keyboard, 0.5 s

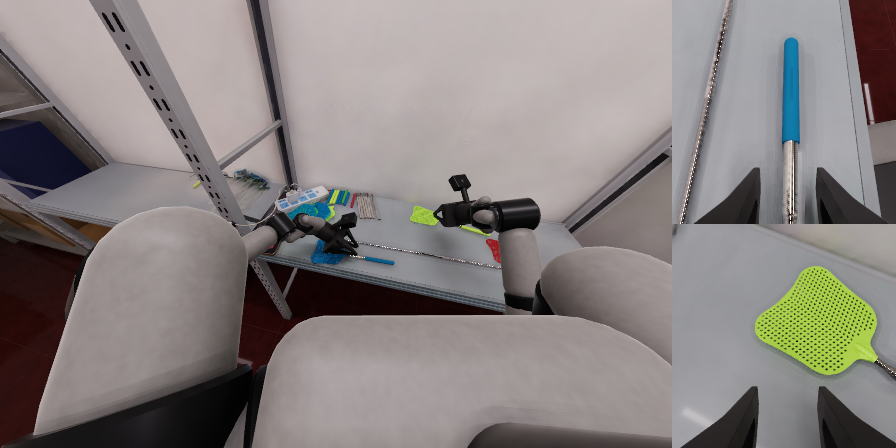R 342 424 456, -16 68 72, 98 0 21, 29. L 55 489 361, 80 57 -17, -20 -1 -98, 28. Base. Camera 530, -1 72 70, 100 1 0

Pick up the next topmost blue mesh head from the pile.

R> a44 f15 w10 e1 L> a60 r54 w55 q8 j3 B 0 0 -0.1
